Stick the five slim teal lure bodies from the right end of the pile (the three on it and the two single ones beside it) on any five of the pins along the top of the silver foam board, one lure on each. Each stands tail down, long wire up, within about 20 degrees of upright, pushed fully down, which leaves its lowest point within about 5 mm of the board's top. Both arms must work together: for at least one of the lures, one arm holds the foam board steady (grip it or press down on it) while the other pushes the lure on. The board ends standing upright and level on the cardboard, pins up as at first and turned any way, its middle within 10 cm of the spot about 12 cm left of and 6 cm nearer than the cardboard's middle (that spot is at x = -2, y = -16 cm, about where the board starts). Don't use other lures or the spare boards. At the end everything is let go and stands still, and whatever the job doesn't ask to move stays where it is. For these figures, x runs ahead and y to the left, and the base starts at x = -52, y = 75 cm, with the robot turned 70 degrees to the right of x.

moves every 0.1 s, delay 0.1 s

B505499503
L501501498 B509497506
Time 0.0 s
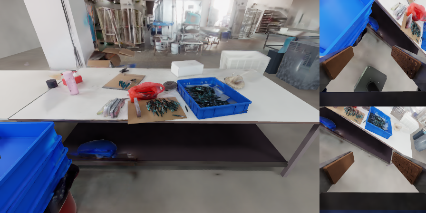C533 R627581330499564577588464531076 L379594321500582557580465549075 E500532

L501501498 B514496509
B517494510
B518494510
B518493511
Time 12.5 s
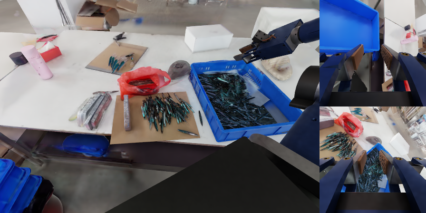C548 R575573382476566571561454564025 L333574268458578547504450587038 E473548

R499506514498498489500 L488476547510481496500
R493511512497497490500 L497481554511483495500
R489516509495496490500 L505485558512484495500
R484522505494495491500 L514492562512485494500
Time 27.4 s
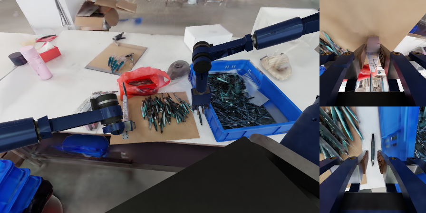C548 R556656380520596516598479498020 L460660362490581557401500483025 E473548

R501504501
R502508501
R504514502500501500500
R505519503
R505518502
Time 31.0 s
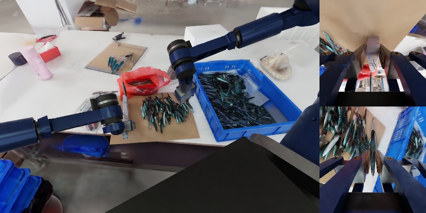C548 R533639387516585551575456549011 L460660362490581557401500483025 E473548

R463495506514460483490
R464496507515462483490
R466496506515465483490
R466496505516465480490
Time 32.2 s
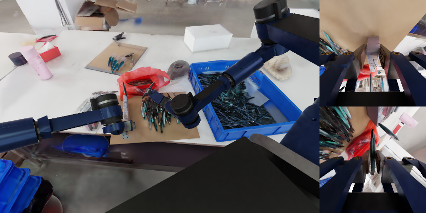C548 R485631396450533580429431485011 L460660362490581557401501483025 E473548

R466495508530471479490
R468496507529474481490
R471498507528477483490
R472501506524482487490
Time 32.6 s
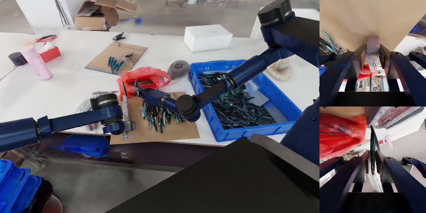C548 R470629399427520565432473432011 L460660362490581557401501483025 E473548

R474506505519487490490
R480510504510495494490
R485511501504501498490
R490508500
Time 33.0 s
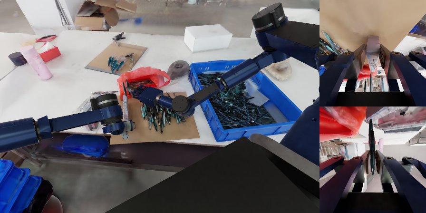C548 R460631402420515559441500420011 L460660362490581557401501483025 E473548

R494507499500501500490
R497504499
R498501498
hold
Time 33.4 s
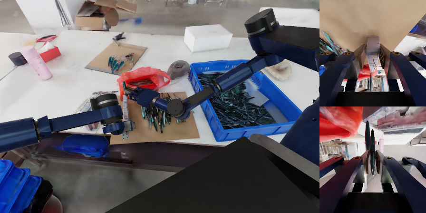C548 R458633402421515560440501420011 L460660362490581557401501483025 E473548

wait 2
R499503501500501500490
R496505501500502500490
R494506500500502500490
R494507499500502500490
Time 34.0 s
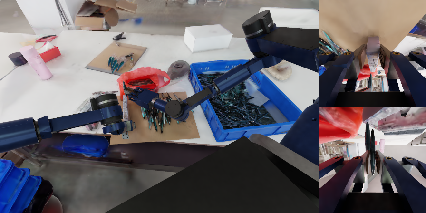C548 R457634402422515561438501422011 L460660362490581557401501483025 E473548

R497507499
R499508499
R500506500
R500505499
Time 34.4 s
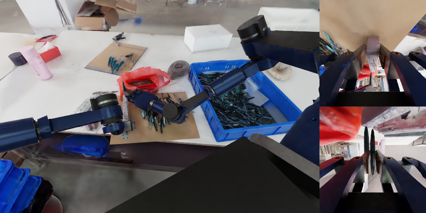C548 R456637402423515563437501422011 L460660362490581557401500483025 E473548

R500503500
hold
hold
hold
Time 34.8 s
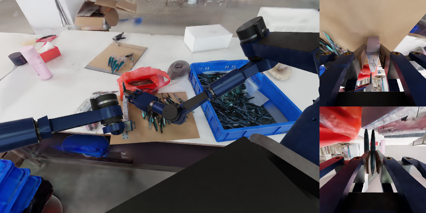C548 R456638402424515563437501423010 L460660362490581557401500483025 E473548

R500501500
R500503500
R500505500
R500507500
R500506499
R500504499
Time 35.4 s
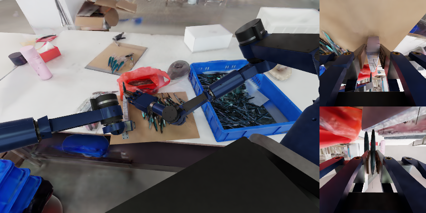C548 R456640402423514563437501423010 L460660362490581557401500483025 E473548

R500502500
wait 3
R500500500
R501499500
R500500500499500500514
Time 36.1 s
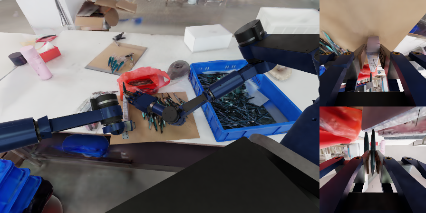C548 R456640402423514563437501423010 L460660362490581557401500483025 E473548

R500501500500500500510
R500500500500500500508
hold
hold
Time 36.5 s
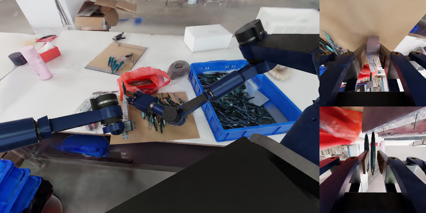C548 R456641402424515563437501423019 L460660362490581557401501483025 E473548

hold
R503500497
R507499495
R514499492498503500500
R520499489495505500500
R527500490487511503500
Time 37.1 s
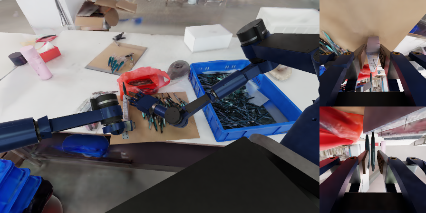C548 R460640399425516564435498424019 L460660362490581557401501483025 E473548

R532500494481518505500
R534502496476524508500
R535502498472528511500
R535502500473531513500
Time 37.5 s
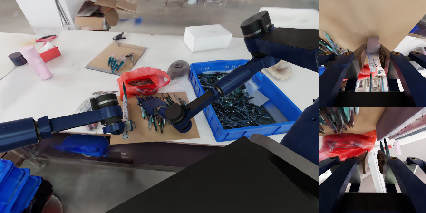C548 R476642397446533577416470454019 L460660362490581557401501483025 E473548

R534499501474532514500
R534499500476533515500
R535500501477535516500
R534500499478535518500
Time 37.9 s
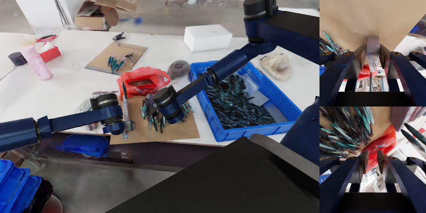C548 R492643396476556579419443516019 L460660362490581557401501483025 E473548

R535500500479536519500
R537500501479539520500
R540500502479542522500
R540500502480542521500
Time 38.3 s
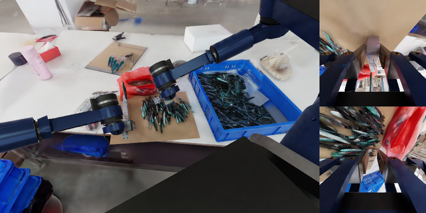C548 R508644396498577564466440572019 L460660362490581557401501483025 E473548

R537499503481540520500
R537499504482540520500
R537500503482541520500
R535502502482538519500
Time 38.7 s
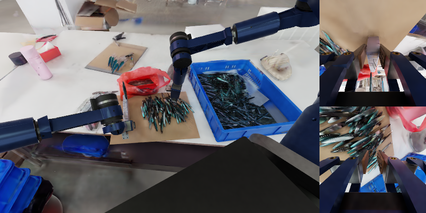C548 R523644395502593537535465587019 L460660362490581557401501483025 E473548

R534504504483536518500
R526512504487527512500
R518519505491518508500
R508523503495509504500
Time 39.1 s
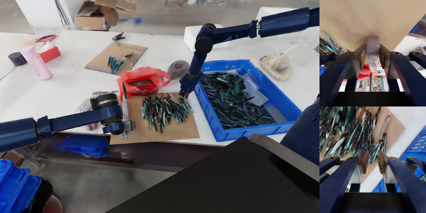C548 R535648397491598516576496565019 L460660362490581557402500483024 E473548

R502525504
R499519502
R499512500
R499505500
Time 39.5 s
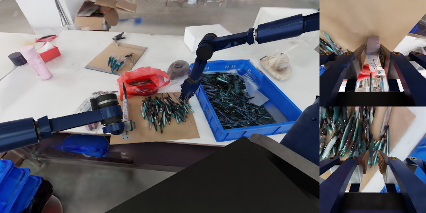C548 R536657397490599514579500561019 L460660362490581557402500483024 E473548

hold
hold
hold
R499503500
R499506500500502500500
